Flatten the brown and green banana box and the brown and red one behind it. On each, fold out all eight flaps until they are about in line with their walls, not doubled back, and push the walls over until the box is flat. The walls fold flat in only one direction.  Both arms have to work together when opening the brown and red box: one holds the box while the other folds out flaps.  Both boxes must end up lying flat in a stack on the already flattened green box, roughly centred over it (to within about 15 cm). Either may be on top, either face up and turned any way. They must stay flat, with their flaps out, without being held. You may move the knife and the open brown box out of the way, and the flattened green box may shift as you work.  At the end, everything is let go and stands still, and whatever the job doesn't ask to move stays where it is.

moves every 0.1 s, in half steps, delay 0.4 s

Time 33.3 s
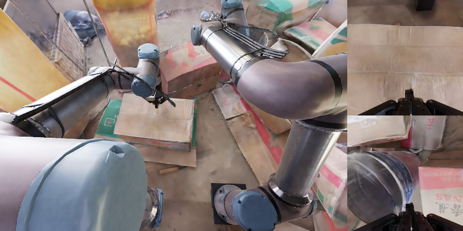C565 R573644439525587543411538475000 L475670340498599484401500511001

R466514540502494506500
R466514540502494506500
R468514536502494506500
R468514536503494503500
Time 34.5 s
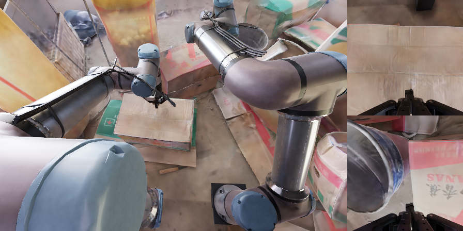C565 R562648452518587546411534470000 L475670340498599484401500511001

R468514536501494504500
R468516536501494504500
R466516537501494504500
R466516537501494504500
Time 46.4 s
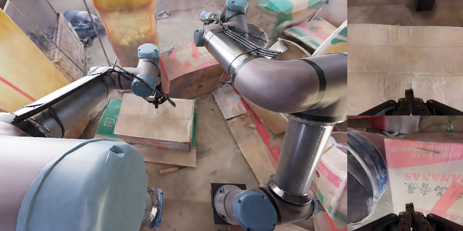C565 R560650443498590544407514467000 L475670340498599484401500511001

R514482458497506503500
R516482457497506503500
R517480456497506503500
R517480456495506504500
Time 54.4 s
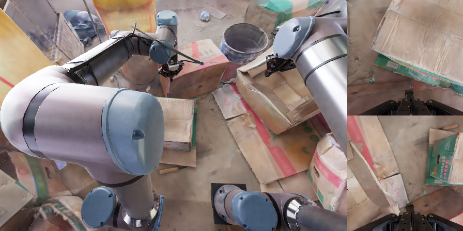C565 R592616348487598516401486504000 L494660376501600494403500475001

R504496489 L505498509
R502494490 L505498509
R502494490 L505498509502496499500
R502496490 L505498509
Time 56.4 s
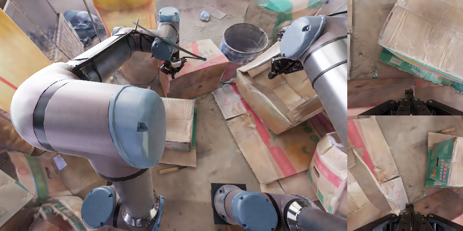C565 R594614344486598515401485506000 L496659380502600495404500471001

L484528506503546500536
L481534506503556500536
L477538507503560500521
L474540507503562500506
L474540507501564502500
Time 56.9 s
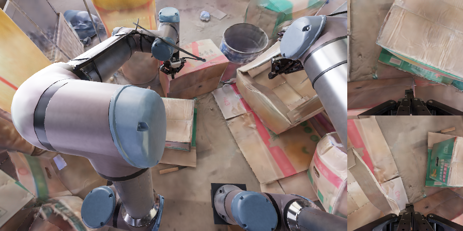C565 R594614344486598515401485506000 L496660380501600495402500479015

L474540507501564502500
L478544506501556502500
L481546506500546500500
L486548505500536500500
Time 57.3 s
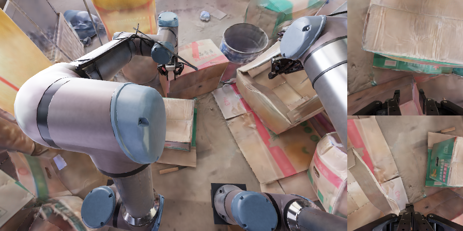C565 R594614344486598515401485506000 L493664381500600496400501504037

L489548502500524500500
L493550501500516500500
L494550500500508500500
L494552500
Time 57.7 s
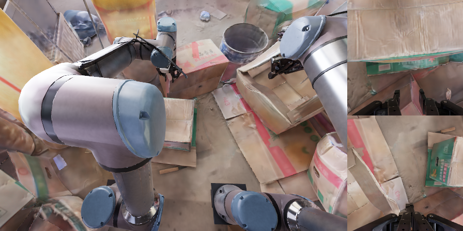C565 R593614344486598515401485506000 L491669382499600497403500526037

L497548500
L498544507
L502540514
L503534516
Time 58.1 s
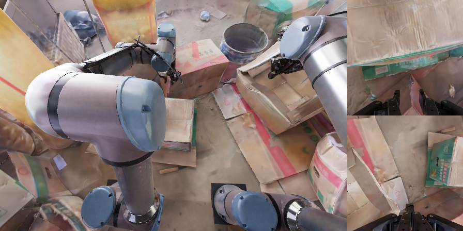C565 R593614344486598515401485506000 L490675382499600497405500532037

L506524522
L507514526
L508506527
L507502529
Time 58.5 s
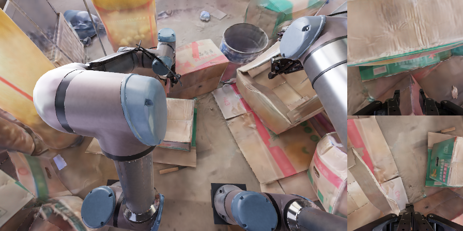C565 R593614344486598515401485506000 L490680383499600497405500532037

L505502527
L503500524
L501500523
L502500520
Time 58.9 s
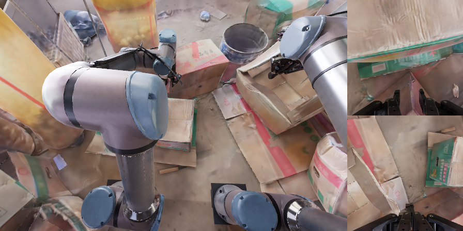C565 R593614344486598515401485506000 L491682386499600497405500532037

L500500518
L500500518
L499502517
L500502516
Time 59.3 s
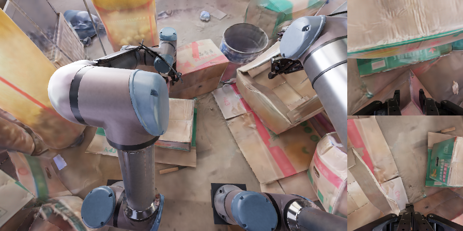C565 R593614344486598515401485506000 L492682389499600497405500532037

L499502514
L499502511
L499502511
L498502510
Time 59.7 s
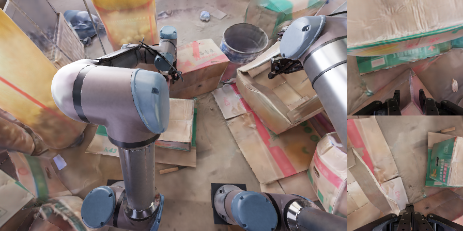C565 R593614344486598515401485506000 L492681391499600497405500532037

L499502508
L499502508
L499502508
L499502508
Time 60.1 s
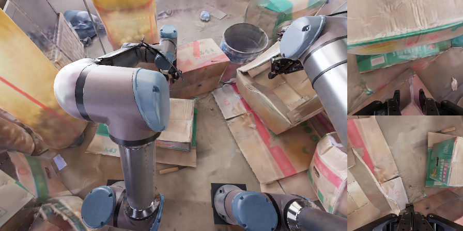C565 R593614344486598515401485506000 L492681393499600497405500532037

L499502508
L499502508
L499502508
L499502508
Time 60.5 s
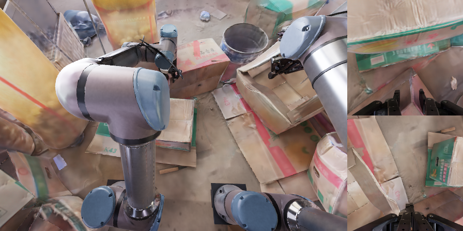C565 R593614344486598515401485506000 L492681394499600497405500532037

L499502508
L499502508
L498502507
L498502504
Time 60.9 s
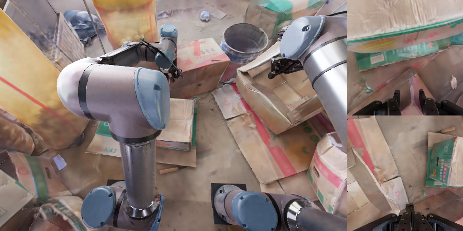C565 R593614344486598515401485506000 L492681394499600497405500532037

hold
hold
hold
L496492495
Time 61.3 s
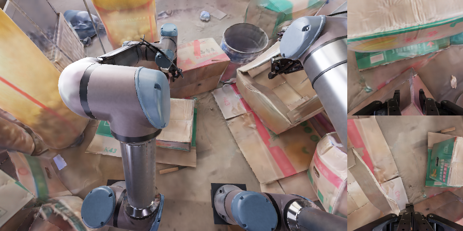C565 R593614344486598515401485506000 L492682395499600497405500532037

L492482488
L489474481
L486464475
L486460472
L486460472
L486458469
L488464474
L488466471500500500464
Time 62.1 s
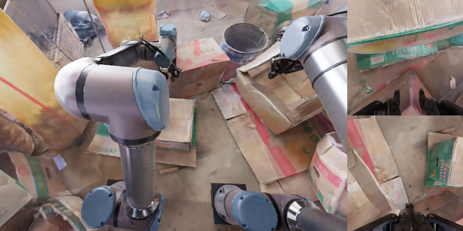C565 R593614344486598515401485506000 L491679393499600497405500532037

L485470468500500500464
L485470465500498500464
L484472461
L483472459498498501478
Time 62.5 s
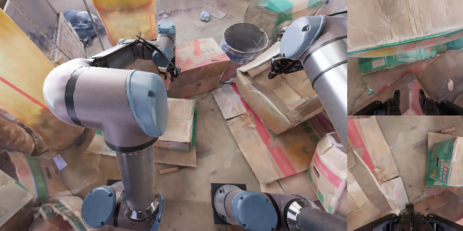C565 R593614344486598515401485506000 L490674390499600497405500532037

L483472459498496501493
L483472459
L485476468
L485484465498496501500
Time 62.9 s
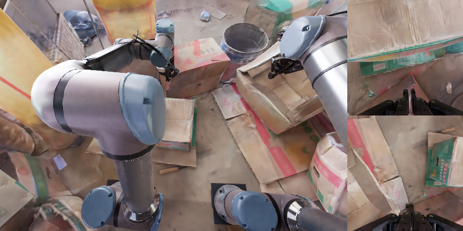C565 R593614344486598515401485506000 L488671386499600496405500532000

L486492462
L484498458496496501500
L483502456496496501500
L482502455496494501500
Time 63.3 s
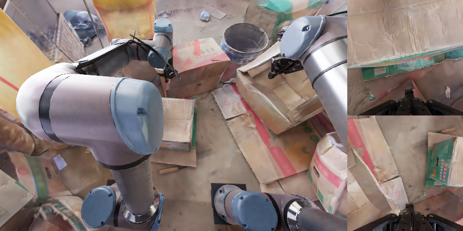C565 R593614344486598515401485506000 L487668381499600496405500531000

L482504452496494501500
L482504452496494501500
L483504456497494500500
L483504456
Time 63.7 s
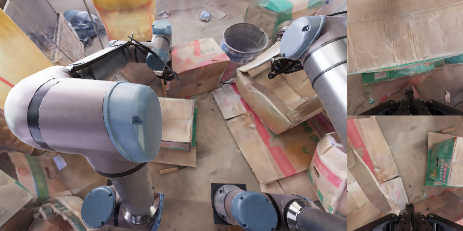C565 R593614344486598515401485506000 L485668376499600494404500529000

L483504456498494501500
L483504454
L483504454497494503500
L482504452496494501500
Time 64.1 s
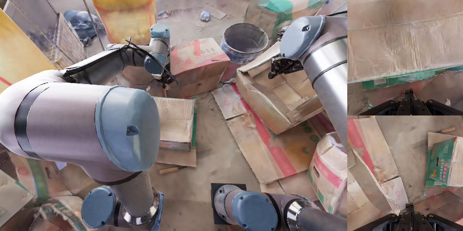C565 R593614344486598515401485506000 L483669371498600492404501527000

L482504452496494501500
L482504452496494501500
L485504455
L485504455
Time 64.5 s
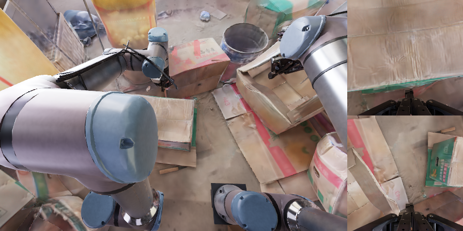C565 R593614344486598515401485506000 L482670365498600491403500525000

L485504455497496500500
L482504455498494501500
L483504454497494500500
L482504452496494501500
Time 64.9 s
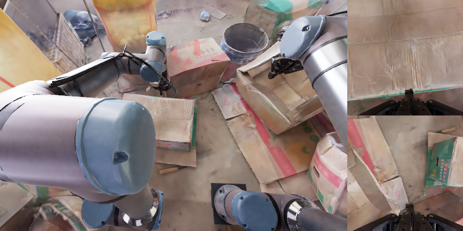C565 R593614344486598515401485506000 L480671360498599489403501523000

L482504452496494501500
L483504454496494501500
L485504455497494503500
L484504458
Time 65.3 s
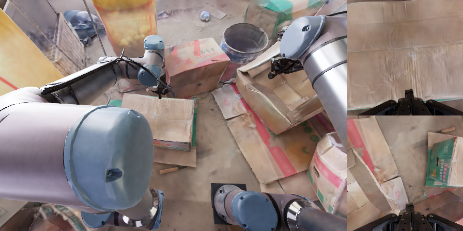C565 R593614344486598515401485506000 L478671354498599488402501521000

L484504461
L485504465498496501500
L488504468
L488502471
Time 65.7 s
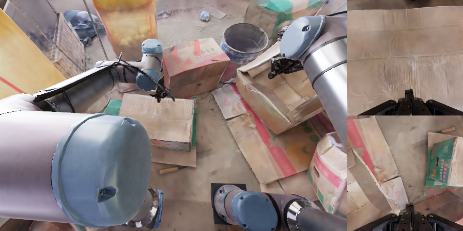C565 R593614344486598515401485506000 L477672349498599486402501519000

L489502472497496500500
L490502477
L492502478
L493502480
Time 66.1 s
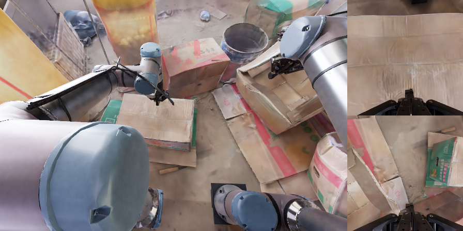C565 R593614344486598515401485506000 L475673345498599485402500517000

L493502480
L493500483
L494500484
L494500487500498500500
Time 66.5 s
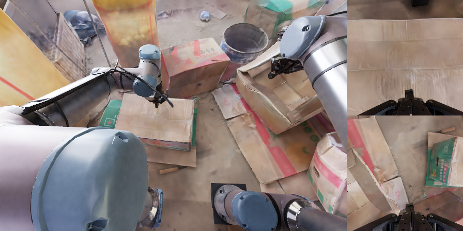C565 R593614344486598515401485506000 L474673342498599485401500516000

L495500488
L496500490
L496500490
L495500491
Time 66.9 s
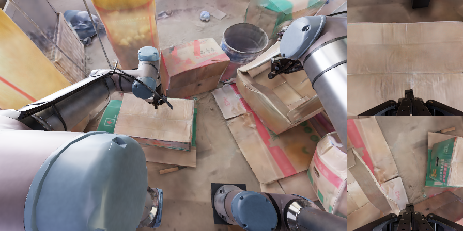C565 R593614344486598515401485506000 L474673340498599484401500516000

L495500491
L495500491498498501500
L496500493
L496500493
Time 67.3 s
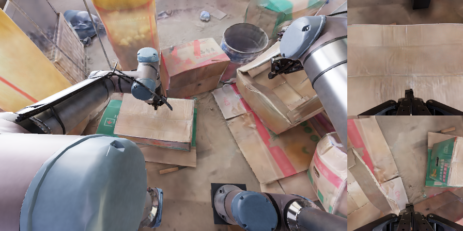C565 R593614344486598515401485506000 L473673339498599484401501515000

L495500491
L495500491
L496500490
L495500491
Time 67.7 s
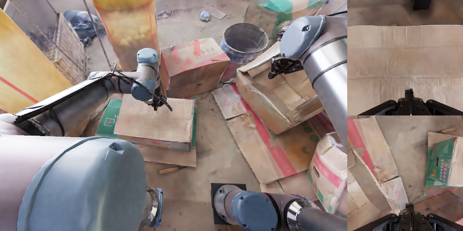C565 R593614344486598515401485506000 L473673338498599484401500515000

L496500493
L496500495
hold
hold
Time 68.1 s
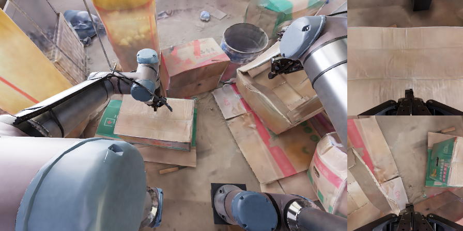C565 R593614344486598515401485506000 L473674337498599483401500515001

hold
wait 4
L500510500
L500520497
L499528496
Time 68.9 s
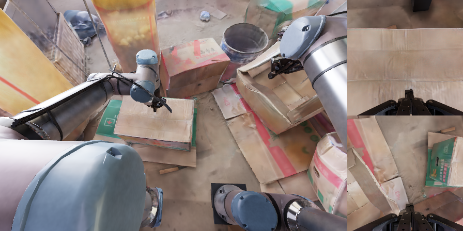C565 R593614344486598515401485506000 L472674336498599483401500514001

L499534496
L499536496
L499534496
L499532496
L499528496500498500500
L499526496
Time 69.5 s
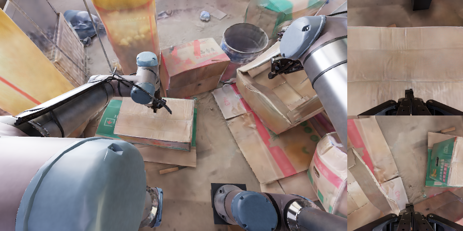C565 R593614344486598515401485506000 L472677336498599484401500514000

L499524496
L499522496
L500520497
L500518497
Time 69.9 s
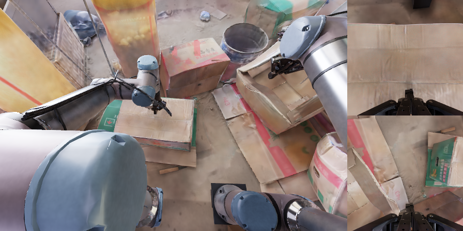C565 R593614344486598515401485506000 L472680336498599484401500514000

L499516498
L500516500
L500514500
L500514500
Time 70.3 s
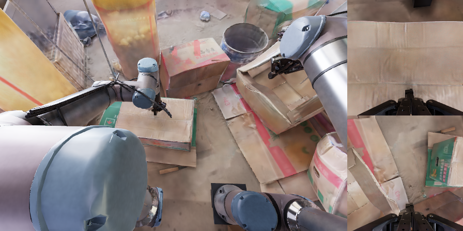C565 R593614344486598515401485506000 L472682335498599484401500514001

L502512499
L502512499
L502510499
L502510499
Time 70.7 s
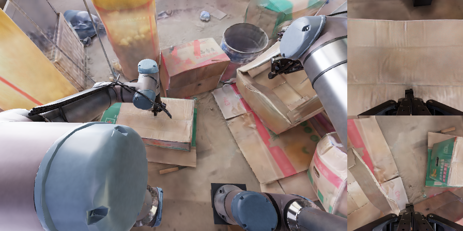C565 R593614344486598515401485506000 L471684335498599484401500514001

L502510499
L502512499
L502512499
L502512499
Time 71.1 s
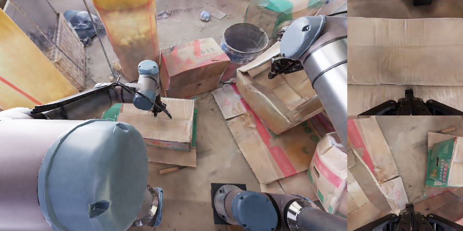C565 R593614344486598515401485506000 L471685335498599484401500514001

L502512499
L502510499
L502508499
L502506499
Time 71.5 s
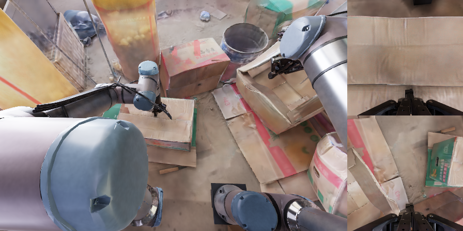C565 R593614344486598515401485506000 L471686335498599484401500514001

L502504499
hold
hold
hold
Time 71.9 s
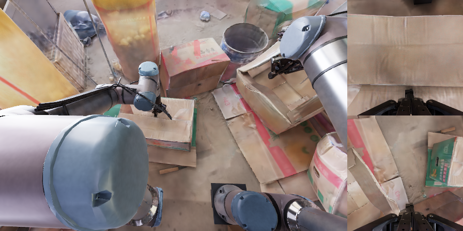C565 R593614344486598515401485506000 L471687335498599484401500514001

L500500494
L501498492
L501498489
L500498484
L500498484
L498498486
L498498486
L498498489
L499498490
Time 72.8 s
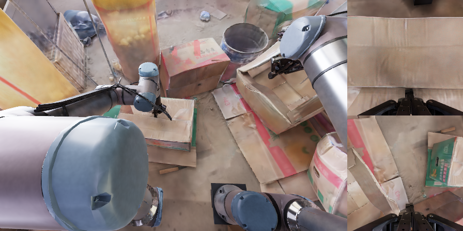C565 R593614344486598515401485506000 L471687334498599484401500514001

L498498491
L499498493
L499498493
L499498493
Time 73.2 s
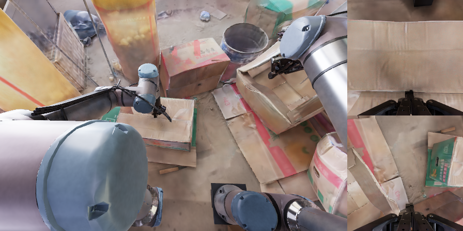C565 R593614344486598515401485506000 L471687332498599483401500514001

L501500492
L499500490
L499500490
L499500490
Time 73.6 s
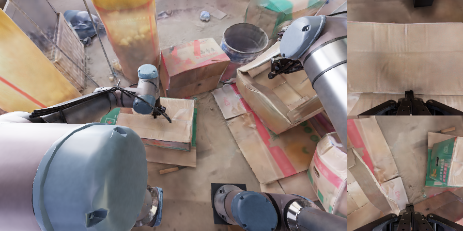C565 R593614344486598515401485506000 L471687331498599484401500514001

L499500490
L499500490
L499500490
L499500493
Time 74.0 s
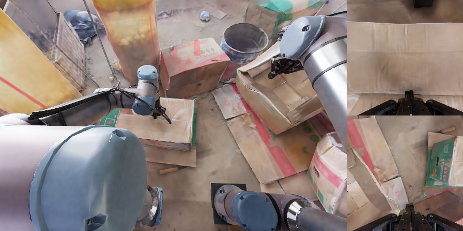C565 R593614344486598515401485506000 L471687331498599484401500514001

L499500493
L499500496
L499500496
hold
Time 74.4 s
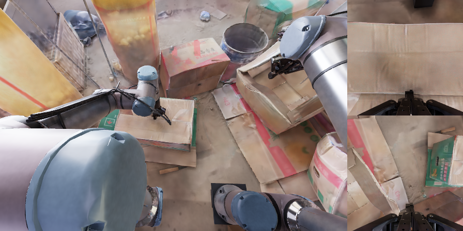C565 R593614344486598515401485506000 L471686330498599484401500514001

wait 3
L499500496487500501500
L499498493476500503500
L499496493466500503500
L498496491460500506500
L498484491467500505500
L498472491477500504500
L499470493486500502500
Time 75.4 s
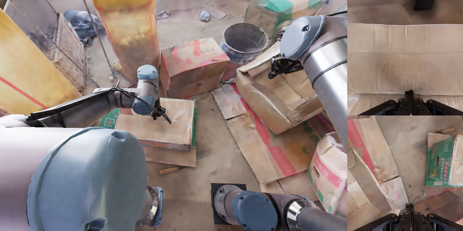C565 R593614344486598515401485506000 L471686329498598479401500514001

L499464496493500501500
L498460494
L499462496
L498460494
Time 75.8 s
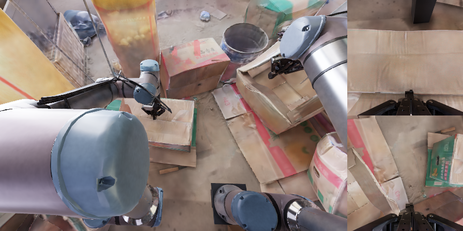C565 R593614344486598515401485506000 L470684328496594466401500513001

L496458493
L496454490
L496452490
L496452490
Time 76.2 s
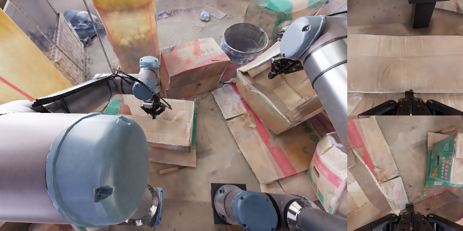C565 R593614344486598515401485506000 L470680327496593465401500513001

L497454484
L494456478
L495458473
L495460470
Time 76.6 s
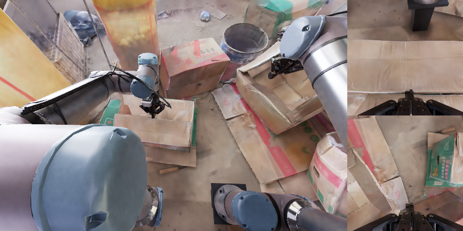C565 R593614344486598515401485506000 L470675326496593465401500513001

L494462466
L494462466
L495470473
L495472470
